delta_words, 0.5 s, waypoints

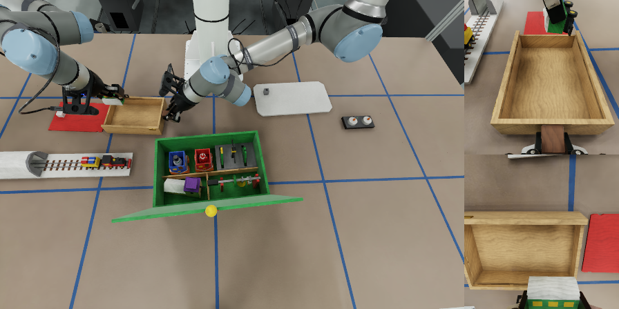R -395 589 483, 1 92 39, -100 1 1, 60. L -219 670 471, -64 76 1, 2 0 100, 27. Camera 707, 4 91 42, 100 -5 0

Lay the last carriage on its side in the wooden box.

R right 6 down 6 away 9 tipaway 4 close 40 L right 0 tipaway 0 close 27
